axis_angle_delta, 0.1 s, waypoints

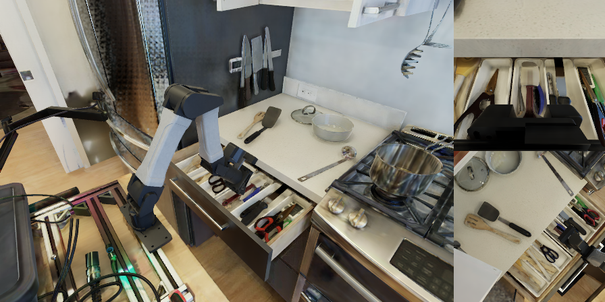R 385 2 -101, 68 1 -74, 1 -100 0, 16. Camera -133 -518 601, 54 62 -57, 75 -66 -1

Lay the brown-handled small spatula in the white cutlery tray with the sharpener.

position: 0.4 0.0 -0.4; rotation: -0.39 -0.92 -0.03 0.7; gripper: 0.0
